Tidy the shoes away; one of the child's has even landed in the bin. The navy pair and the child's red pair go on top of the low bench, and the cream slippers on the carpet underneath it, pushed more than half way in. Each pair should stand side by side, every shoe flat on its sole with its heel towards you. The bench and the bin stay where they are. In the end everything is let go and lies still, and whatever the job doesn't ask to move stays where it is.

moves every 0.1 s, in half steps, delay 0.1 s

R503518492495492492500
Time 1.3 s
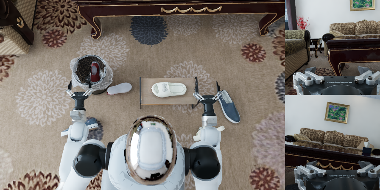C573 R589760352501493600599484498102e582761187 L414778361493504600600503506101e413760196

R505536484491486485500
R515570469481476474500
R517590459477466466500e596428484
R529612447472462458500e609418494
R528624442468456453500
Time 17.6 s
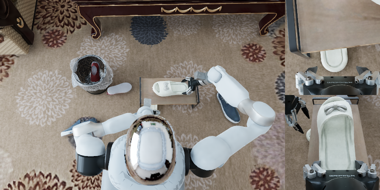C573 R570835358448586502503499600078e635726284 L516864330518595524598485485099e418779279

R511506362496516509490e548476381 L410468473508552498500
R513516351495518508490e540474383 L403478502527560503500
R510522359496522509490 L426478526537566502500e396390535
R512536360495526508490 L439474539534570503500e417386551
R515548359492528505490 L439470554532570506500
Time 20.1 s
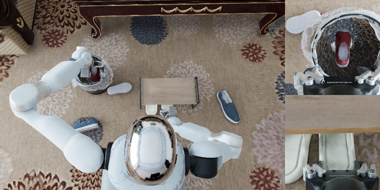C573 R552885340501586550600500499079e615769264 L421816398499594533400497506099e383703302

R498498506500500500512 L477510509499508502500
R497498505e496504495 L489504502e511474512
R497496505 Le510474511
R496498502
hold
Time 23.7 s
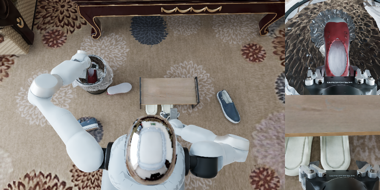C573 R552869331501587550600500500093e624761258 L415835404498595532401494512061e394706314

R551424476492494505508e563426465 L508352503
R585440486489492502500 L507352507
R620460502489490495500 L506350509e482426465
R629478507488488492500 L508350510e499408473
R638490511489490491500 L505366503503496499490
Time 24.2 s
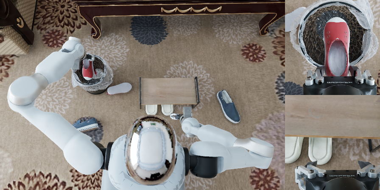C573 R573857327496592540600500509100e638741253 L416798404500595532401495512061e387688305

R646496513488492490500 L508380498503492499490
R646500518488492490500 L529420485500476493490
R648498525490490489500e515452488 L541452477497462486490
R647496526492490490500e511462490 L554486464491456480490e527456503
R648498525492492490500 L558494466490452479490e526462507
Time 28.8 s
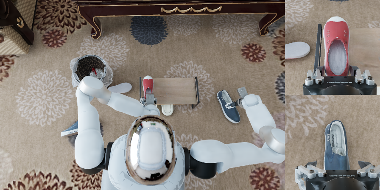C573 R663859345508597521594486531101e642728262 L513843352499583555600500502061e436741329

R510584518 L501536498
R512588518 L504526498
R514576511 L504512500500500500514
R513564509 L506504499500500500513
R516546505 L506500499500500500511
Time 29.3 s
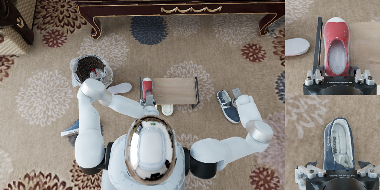C573 R664879350507597521594486531101e634742272 L513849352499583555600500502069e436744328

R512534503 L504500498
R509516501500502500460
R504504498500502500460
R500500496500502500460
R499500497500502500460
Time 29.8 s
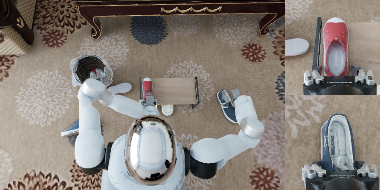C573 R665883350508597521594486530082e630747276 L513849351498583555600500502072e437744328

R501500498500500500460
R501500498500500500460
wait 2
R486500484492490497490 L500480493
R472498470485482493490 L500458488
R448498452469472485490 L504420483
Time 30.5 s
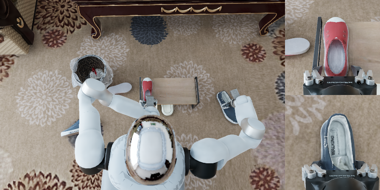C573 R664882346510598516592485536082e631745277 L513845349498584555600501502072e435741328

R428500442455464478490 L500396478
R417500448458462480490 L499404487493508496528
R417500451464464482490 L491422499486514496528
R434478455477474488490 L456452531484526502520
R449454465490482493490e512400563 L439476546485542505506e393410481
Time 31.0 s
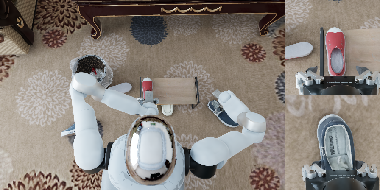C573 R647881332526596489576487564081e633736281 L511826348505588547599500489099e425728329

R474422471497474501490 L411494557485546509500e387410468
R477406469500462507490 L406498556484550511500
R464412479500444512490 L399512564485550512500
R450422489495424511490 L401520569485552512500
R444424502495418508490 L407544563486548515500
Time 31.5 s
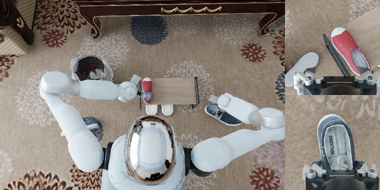C573 R641860327526597499541490590081e640713280 L490828360516595525581502442100e406711324

R442422508496420507490 L418558564489544517500
R430420519497420505490 L426574555488546518500
R424416529497420505490 L430576557489546517500e567480543
R413414539498420506490 L423574557489542517500e579478547
R412416543501420506490 L414568559491540518500
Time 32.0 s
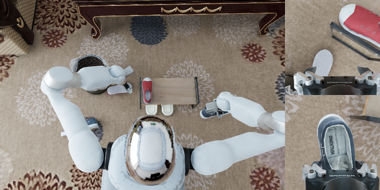C573 R625840332518598512468494595081e643700275 L474846372512599508548501412100e412707327

R403428547504420505490e504482483 L425552549493530515500
R400438547505420503490e499490497 L439540535493520510500
R391456551504418505490 L468520517497510505500
R387470558505418503490 L483508508e521490509
R390484560505424503490 Le521484509
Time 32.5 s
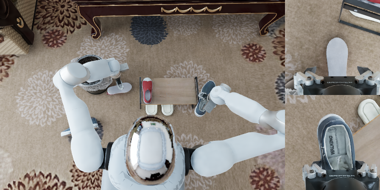C573 R599827344501598522412491547081e641695278 L464854379507600502534499406100e422708332

R395496556505428503490 L494498501
R432520561504452500490e469518570 L493496503
R463540562503474499490e468532565 L496498502
R489546555500490500490
R497540546 Le516488505
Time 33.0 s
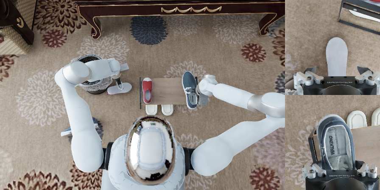C573 R583833358491597522401488509081e634697294 L463854380506600502533500406100e425706333

R503520528 Le516488505
R500506512
R497498505
R495498504
R495498504
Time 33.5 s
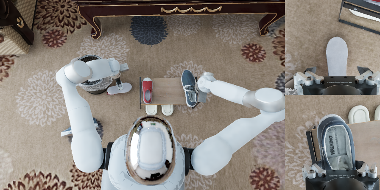C573 R584836361491597522401489510081e631699298 L463854380506600502533500406100e426705334

R495498504
R496498502
hold
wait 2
R498512499503502499490 L503520499
R497524493504504500490 L503540499
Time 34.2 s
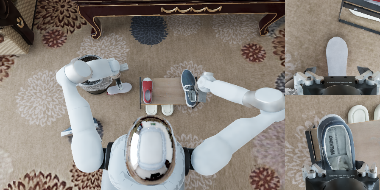C573 R584836362491597524401488511081e631700299 L463854381506600502533500406100e428708334

R498536484 L504576491
R500540486500502500490 L504600493
R503534492 L504598493
R503526495 L502582497
R504514498498500499514 L503558502
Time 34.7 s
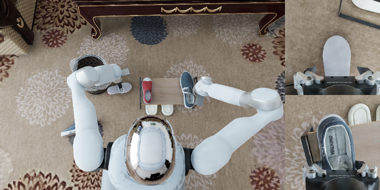C573 R583844360491596525401488512081e630703300 L464875379506600502533500406100e433722334

R506506499498500499513 L502544501e503550488
R504502498498500499511 L502522501500502500460e492530490
R503502495 L501508498501500498460
R503502495 L497500501500498500460
R503502495 L495500497500500500460
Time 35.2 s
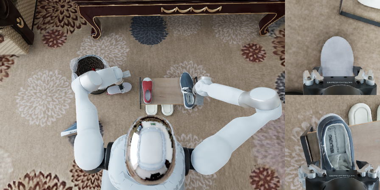C573 R583844360491596525401488512092e630704301 L465881380506600502532500405074e434730333

R503502495 L497500498500500500460
R502502497 L497500498500500500460
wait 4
R502480494 L500478500
R504462491 L500456500
R505428484 L516428494500496500490
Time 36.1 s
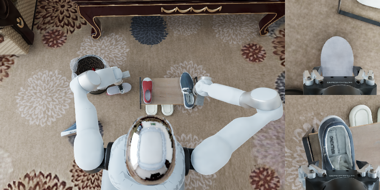C573 R584841359492597524401489512092e632701297 L464877379506600502532500405074e430725332

R505404477 L529412478501492503490
R497390475496508507509 L534396448494480494490
R491386473489516510509e536474426 L527388425490468486490
R481414481480530516507e521490456 L515378429484460477490
R469442489472542525500 L527368436480456468490
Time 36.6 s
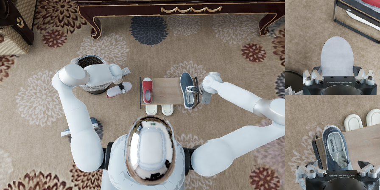C573 R583816351488598515405484527100e638693285 L468851366512599497553491416074e416708329

R473466490465546528500 L548374469477454454490
R476472494465548528500 L572388487473454442490e440470456
R475480491463552528500 L592408505470456440490e469496478
R473484487462554530500 L596422514470460440490
R474488485459554531500e503528499 L611438517468460439490
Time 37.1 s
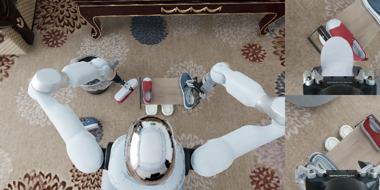C573 R573809345461592492435479573100e638694285 L488823362561578487564441450074e400704320

R474488485458554532500e506534494 L617448514464460438490
R474490485458554532500 L627454513465462437490
R475490484456554531500 L630458513465464437490
R472492484455552533500 L621462509466466442490
R473494483455552533500 L612464508468470446490
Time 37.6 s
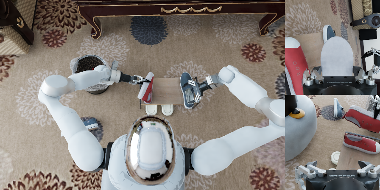C573 R563804341428568485481501598100e640701284 L520810366596529498529404493074e403722320

R476496482452550533500 L585472505477478459490
R475494479452550533500e512540467 L562482504483484470490
R474496481452550533500e512540463 L530488505493490486490
R470492480453548536500 L511496502
R468494479453546536500 L503496502
